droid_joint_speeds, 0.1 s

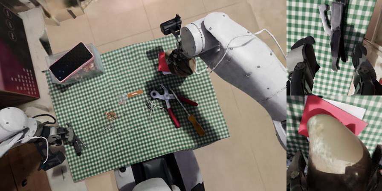R joints -25 -55 22 -65 -23 20 75, 504 -260 78, 9 2 -100, 13 -99 -1, 101. L joints -7 -57 55 -72 123 -15 58, 316 292 59, -45 -15 -88, -17 98 -8, 55. Camera 374 -71 683, 3 0 -100, -29 -96 -1

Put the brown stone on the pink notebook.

[0.21, -0.23, -0.35, 0.44, 0.27, -0.12, -0.19, 0.37, 0.00, 0.00, 0.00, 0.00, 0.00, 0.00, 0.00, 0.54]
